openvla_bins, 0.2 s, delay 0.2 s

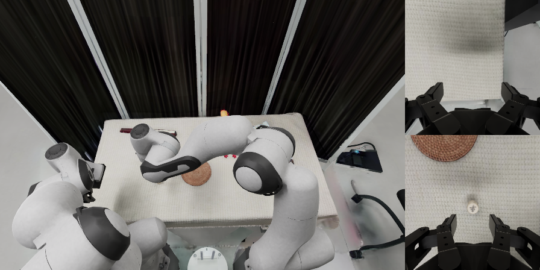R -215 168 1099, 1 55 83, -4 83 -55, 48. L -455 232 1014, 0 56 83, -4 83 -56, 85. Camera 1130, -1 -56 -83

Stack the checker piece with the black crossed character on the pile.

130 128 124 127 128 128 254 128 128 128 128 128 128 254
